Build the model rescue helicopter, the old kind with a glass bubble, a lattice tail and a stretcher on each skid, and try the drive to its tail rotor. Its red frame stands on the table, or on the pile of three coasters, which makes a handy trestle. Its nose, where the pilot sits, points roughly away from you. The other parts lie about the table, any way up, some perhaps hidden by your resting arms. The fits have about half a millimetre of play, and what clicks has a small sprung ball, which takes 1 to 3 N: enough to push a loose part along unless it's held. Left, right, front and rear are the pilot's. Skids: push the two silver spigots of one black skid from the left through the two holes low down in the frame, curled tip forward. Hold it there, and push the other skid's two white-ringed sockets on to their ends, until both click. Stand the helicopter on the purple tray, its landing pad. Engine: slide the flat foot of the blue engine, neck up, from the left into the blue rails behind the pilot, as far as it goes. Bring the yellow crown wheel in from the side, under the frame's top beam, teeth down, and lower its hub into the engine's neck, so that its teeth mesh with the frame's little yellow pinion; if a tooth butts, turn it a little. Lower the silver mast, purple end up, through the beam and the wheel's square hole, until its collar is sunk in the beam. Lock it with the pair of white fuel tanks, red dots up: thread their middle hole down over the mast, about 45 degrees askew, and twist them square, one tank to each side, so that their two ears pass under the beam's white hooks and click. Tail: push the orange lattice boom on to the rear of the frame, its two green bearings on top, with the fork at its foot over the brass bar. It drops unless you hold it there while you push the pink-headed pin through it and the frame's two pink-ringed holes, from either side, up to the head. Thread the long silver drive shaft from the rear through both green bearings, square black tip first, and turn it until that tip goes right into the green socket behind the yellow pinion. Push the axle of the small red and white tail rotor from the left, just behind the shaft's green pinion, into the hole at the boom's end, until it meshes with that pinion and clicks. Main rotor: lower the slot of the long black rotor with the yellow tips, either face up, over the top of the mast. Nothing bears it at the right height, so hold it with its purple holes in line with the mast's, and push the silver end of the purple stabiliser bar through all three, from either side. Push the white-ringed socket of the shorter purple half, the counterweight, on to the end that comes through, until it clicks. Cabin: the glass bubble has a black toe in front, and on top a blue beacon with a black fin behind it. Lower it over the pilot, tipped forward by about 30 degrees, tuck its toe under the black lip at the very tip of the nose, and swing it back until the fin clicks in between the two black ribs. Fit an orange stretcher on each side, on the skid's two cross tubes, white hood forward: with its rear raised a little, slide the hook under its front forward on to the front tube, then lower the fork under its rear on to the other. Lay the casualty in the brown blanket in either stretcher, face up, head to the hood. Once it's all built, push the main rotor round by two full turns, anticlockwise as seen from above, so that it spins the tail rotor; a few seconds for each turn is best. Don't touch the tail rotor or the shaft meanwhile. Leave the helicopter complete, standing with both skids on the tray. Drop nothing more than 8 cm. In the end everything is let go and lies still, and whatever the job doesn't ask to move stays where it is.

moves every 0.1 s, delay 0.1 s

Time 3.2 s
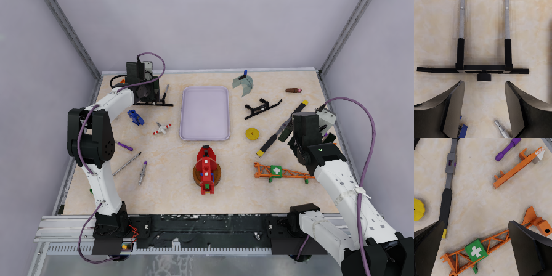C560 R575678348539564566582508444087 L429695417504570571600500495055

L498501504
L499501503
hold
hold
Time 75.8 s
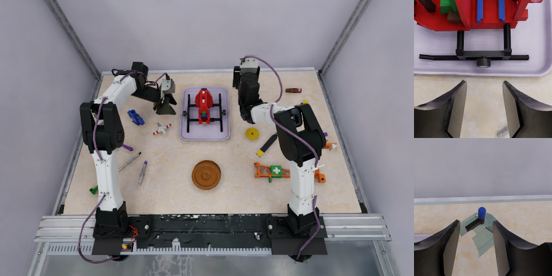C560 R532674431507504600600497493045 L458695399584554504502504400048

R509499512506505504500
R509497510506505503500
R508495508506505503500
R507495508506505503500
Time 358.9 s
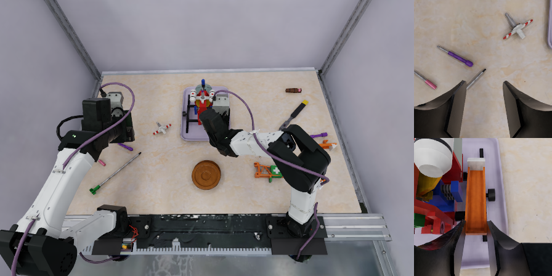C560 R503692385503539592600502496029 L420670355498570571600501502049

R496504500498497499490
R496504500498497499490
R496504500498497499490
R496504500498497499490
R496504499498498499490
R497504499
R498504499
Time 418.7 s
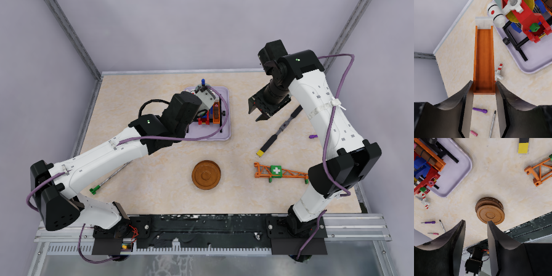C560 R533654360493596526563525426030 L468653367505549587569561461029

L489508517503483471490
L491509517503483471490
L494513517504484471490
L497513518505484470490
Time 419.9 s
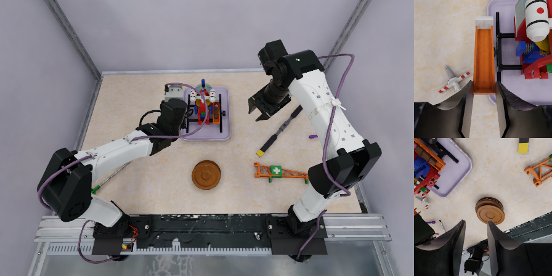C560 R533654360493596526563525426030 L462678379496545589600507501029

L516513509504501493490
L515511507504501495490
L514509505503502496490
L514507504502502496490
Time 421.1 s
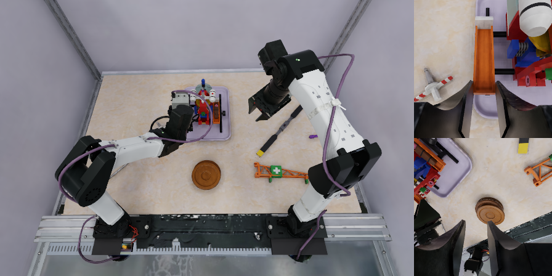C560 R533654360493596526563525426030 L468688383498543590600502501029

L507499501
L507499501
L506500501
L504499501
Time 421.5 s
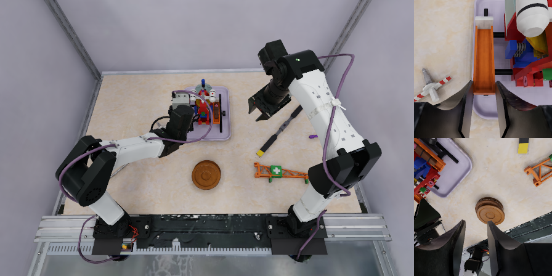C560 R533654360493596526563525426030 L468688383499543590600501501029

L502498501
L501497501
L501497501
L501497501
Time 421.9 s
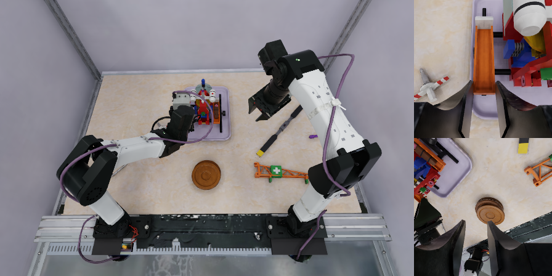C560 R533654360493596526563525426030 L469688383499542591600500500029

L501498501
L501498501
L501498501
L501498501
L500498501
L501498501
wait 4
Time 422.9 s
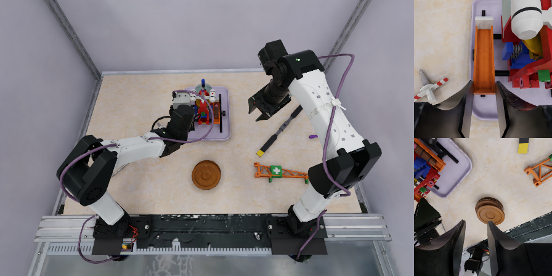C560 R533654360493596526563525426030 L469687383500542591600500500029

hold
L504504502
L508507504
L507507504
L507508504
L505506504501500499490
L506505505
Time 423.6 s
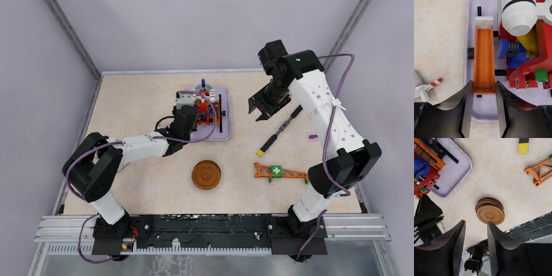C560 R533654360493596526563525426030 L472690384500543590600501499029

L505506503
L504507502
L503507502
L501508501
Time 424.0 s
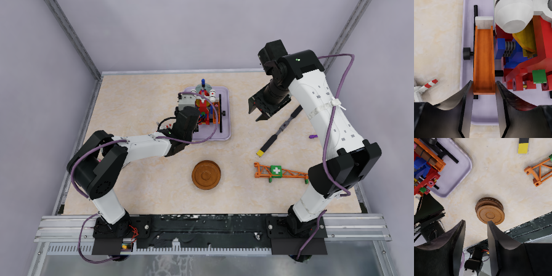C560 R533654360493596526563525426030 L473692385501543590600500499029

L500507501
L499505500
L498504499
L498503499
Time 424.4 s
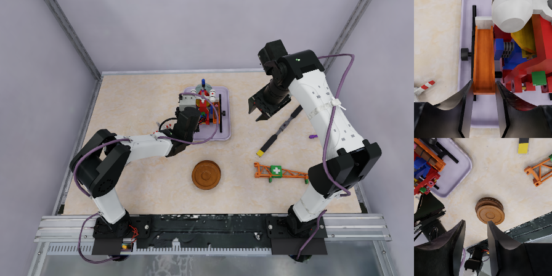C560 R533654360493596526563525426030 L474693385501542591600500499029

L498503499
L498503499
L498503499
L498504498
L498504498
L498504498
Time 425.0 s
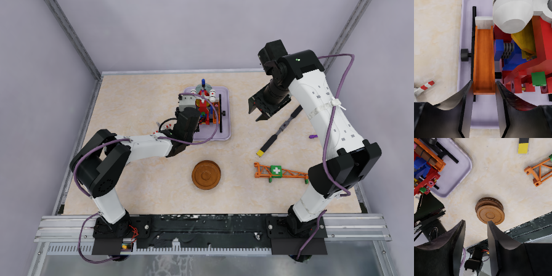C560 R533654360493596526563525426030 L474693386501541591600499499029

L498503498
L498503498
L499503498
L499503499
L499502499
L499502499
L499501499
L499501499
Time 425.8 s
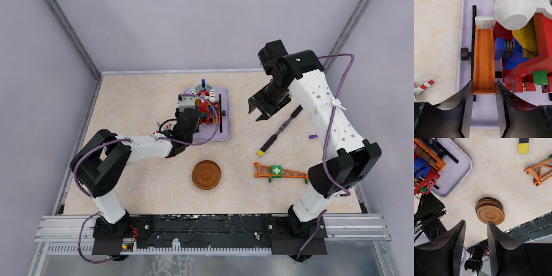C560 R533654360493596526563525426030 L474694385501541591600499499029

L498502500
L497503501499499500490
L497503501
L497503501
L497502501
L497501501
L497501501
L497501501
L497501501
L498501501
hold
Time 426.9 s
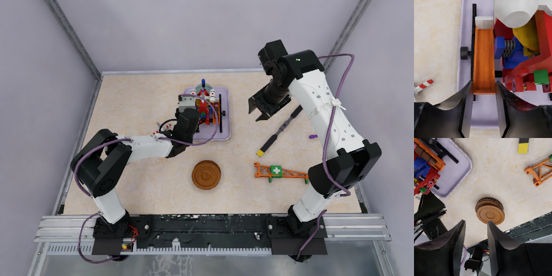C560 R533654360493596526563525426030 L474694385501542591600499500029

hold
hold
hold
hold
L500499501
L499500501
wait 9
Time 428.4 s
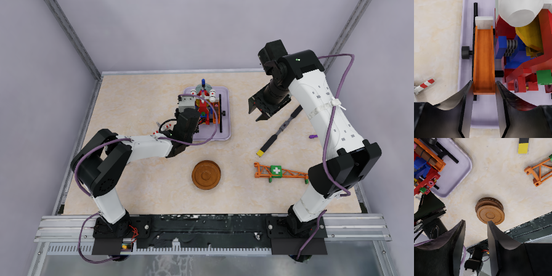C560 R533654360493596526563525426030 L473695385500542591600499500029

hold
L501500501
L501500503
L501500505
L501500506
L502500506
L502499506
L503499507
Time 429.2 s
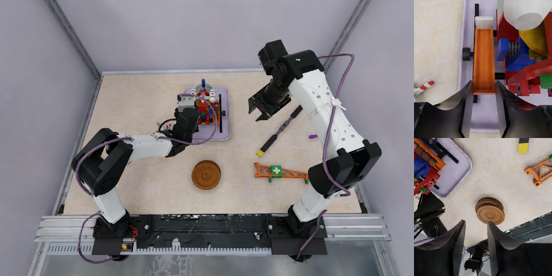C560 R533654360493596526563525426030 L473695386500542591600498501029

L503500508
L503500509
L503500510
L502500509
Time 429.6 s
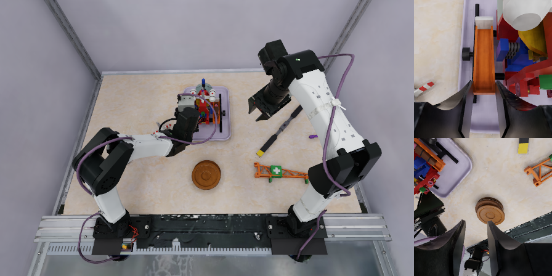C560 R533654360493596526563525426030 L473695387500542591600498501029

L502500507
L502501505
L502500502
L502500502
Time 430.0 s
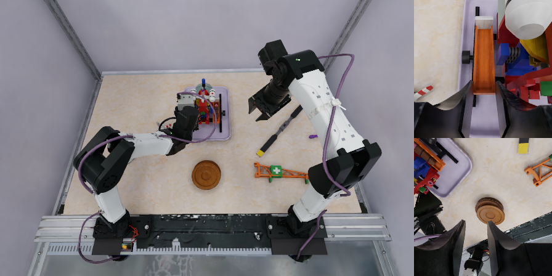C560 R533654360493596526563525426030 L473695388500541591600497501029

L502500502
L502500501
hold
hold
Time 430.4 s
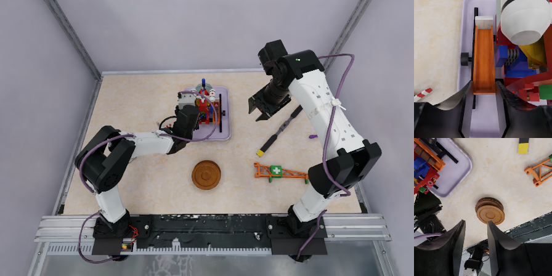C560 R533654360493596526563525426030 L473695389501542591600498500029

hold
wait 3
L501502498502501500490
L501504497504501500490
L500505497506501500490
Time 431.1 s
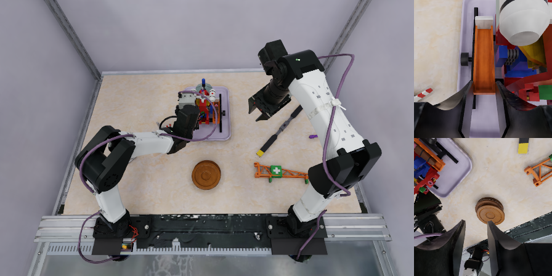C560 R533654360493596526563525426030 L473695389501542591600499500029

L499507498508501500490
L499507498509500500490
L500507497510500500490
L500507497510499499490
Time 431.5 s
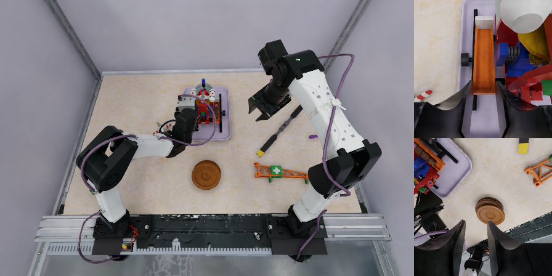C560 R533654360493596526563525426030 L473696389502537593600499498029

L500507497510499499490
L500506498508499499490
L500504498505500499490
L499502499503500499490
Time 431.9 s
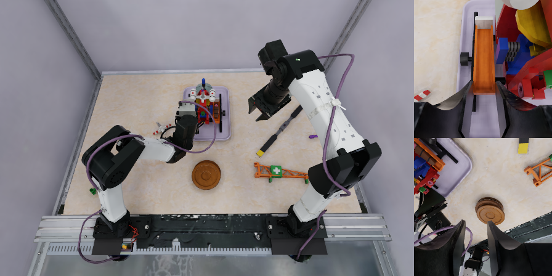C560 R533654360493596526563525426030 L473698389501530595600500499029

L499502498
L499502498
L499502498
L499501498
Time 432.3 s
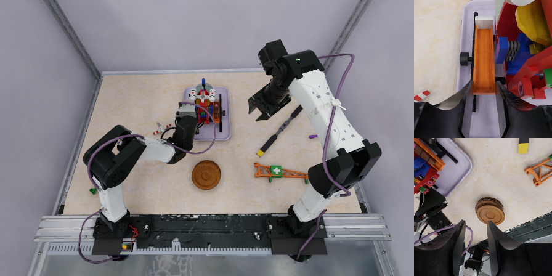C560 R533654360493596526563525426030 L473698389501529596600500499029

hold
hold
hold
hold
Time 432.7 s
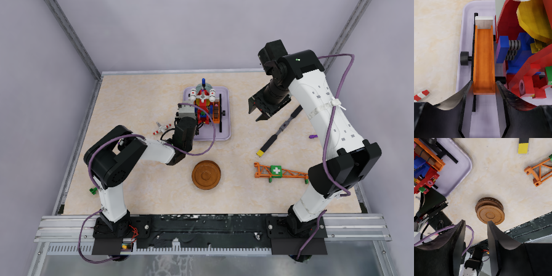C560 R533654360493596526563525426030 L473698388502528596600499499029

L500500499500500500514
L500500499500500500510
L500501499500500500509
hold
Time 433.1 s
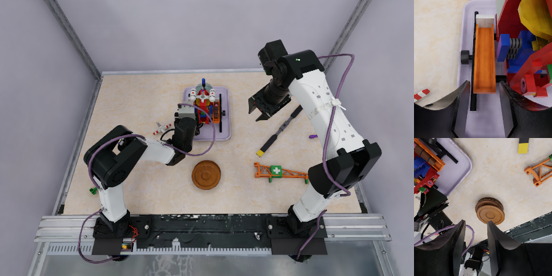C560 R533654360493596526563525426030 L473699388502528596600499498039

L501498501
L501498501
L501498501
L501498501
L501498501
L501498501
L501498501
L501498501
L501498501
L501498501
L501498501
L501498501
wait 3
R507512493497506499540 L501496498
R514523486495511497540 L501494494
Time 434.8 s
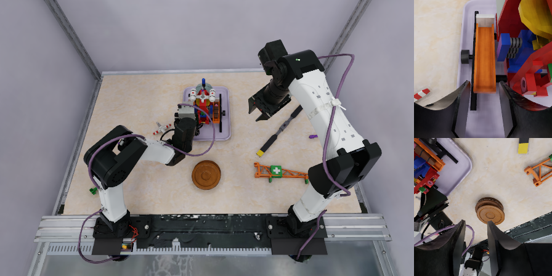C560 R533654360493596526562525426036 L473699388502528596600499498039

R516526484494513497532 L500493493
R521527482496516496506 L498489489
R522526485498518497500 L495485486
R520523487499516497500 L493485485
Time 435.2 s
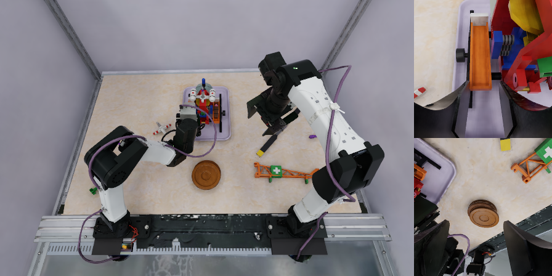C560 R537662354499598518555516418074 L475698387504528596600499497039

R521525486498518496500 L493484483
R521528487498519495500 L491486481499497501500
R520527487498517495500 L490491481498497501500
R522529485497518495500 L490490480498497501500
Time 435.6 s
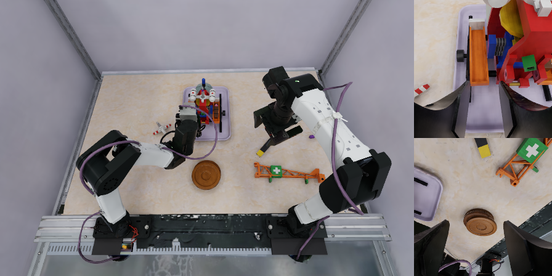C560 R542670348505599513541510410074 L476693383504526597600498496039

R523530484498519494500 L490489479498497501500
R521527485498517495500 L489492481498497501500
R522529483498518494500 L489496486498497501500
R523530483498519493500 L489501491497496501500
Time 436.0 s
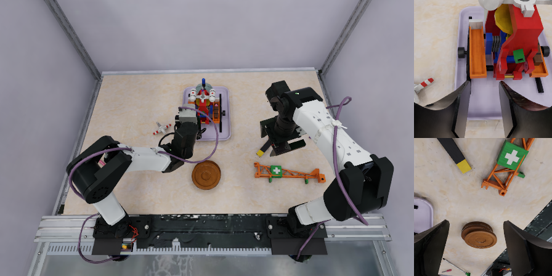C560 R548678343511599508527504404074 L476689378505525597600498496039

R521528484498516494500 L489505494497497501500
R523529482498517493500 L490504494497497501500
R522528484499517493500 L491502495498497500500
R521527484499515494500 L491502495498497500500
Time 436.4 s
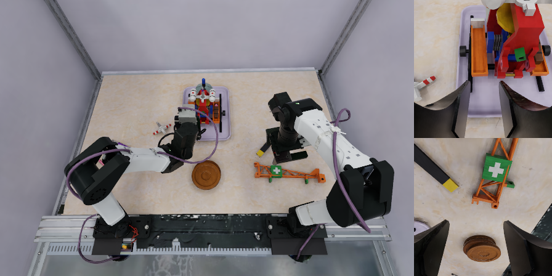C560 R553686338517599503512501401074 L475689378504526596600499497039

R519524485499513495500 L492501495
R517521488500510496500 L494500497
R515519488500508497500 L497500498
R513515489500506497500
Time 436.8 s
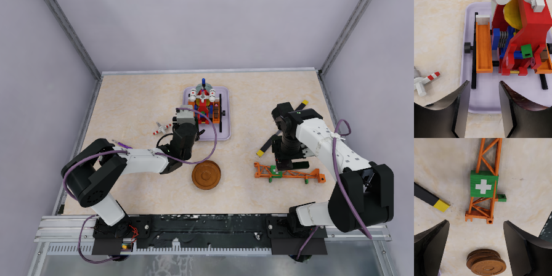C560 R557693334520598499500499400074 L473689377502527596600499499039

R509514492500504497500
R507514494500502497500
R506515495
R506515494
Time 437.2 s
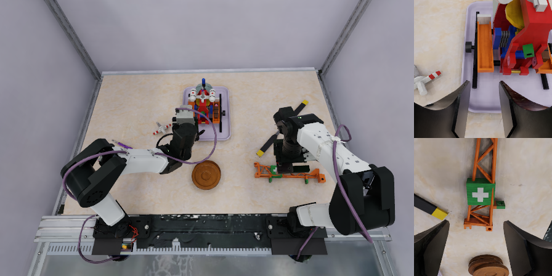C560 R559696333520598499497500400074 L473689376501528596600499499039

R506515494
R506515494
R505513494498501498500
R505511494498501498500
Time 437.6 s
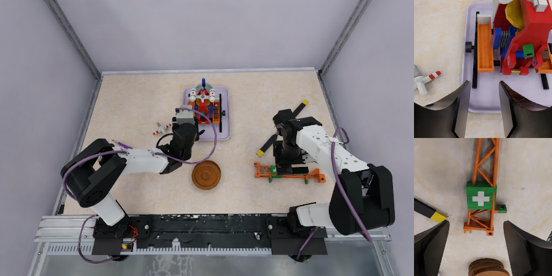C560 R559699334520598500497501400074 L473689376501528596600499499039

R506509493497501498500
R506509492497501498500
R506508491496501498500
R505508491496501498500
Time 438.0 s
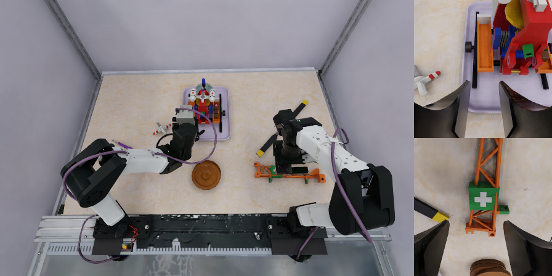C560 R559699334520598501496502400074 L473689376501528596600499499039

R505507492497501498500
R504505494498500498500
R502502497
hold
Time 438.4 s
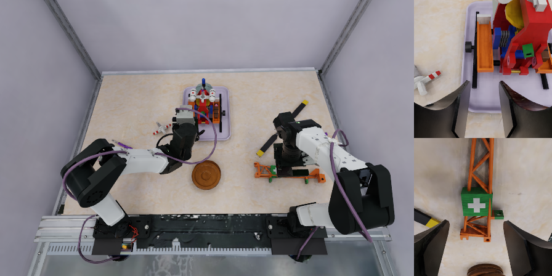C560 R560701332522598498496499400074 L473689376501528596600499499039

hold
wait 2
R499505500
R499511500
R499514499
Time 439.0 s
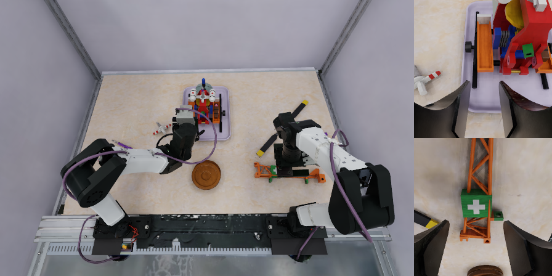C560 R560702332522597498496499400074 L473689376501528596600499499039

R499516499499500500500
R499513501
R499512502
R499512502
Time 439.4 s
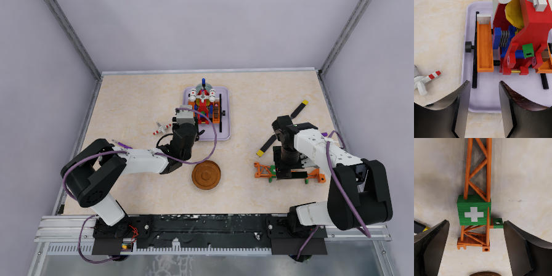C560 R561706331523597497495498400074 L473689376501528596600499499039

R499512501
R499511501
R499511501
R499510502
